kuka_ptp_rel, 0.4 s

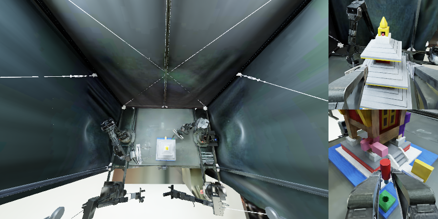R joints -29 20 52 -78 -74 15, -29 -99 72, -69 69 -21, 70 71 4, 13. L joints -57 -20 28 92 67 -102, -166 119 382, 18 -98 -4, -98 -18 4, 60. Camera -180 15 1234, 43 -1 -90, 1 -100 1

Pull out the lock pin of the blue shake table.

R: PTP_REL {A1 -2.18, A2 -1.05, A3 0.37, A4 -2.56, A5 0.44, A6 2.01}
R: GRIP(0.0)
L: GRIP(59.9)
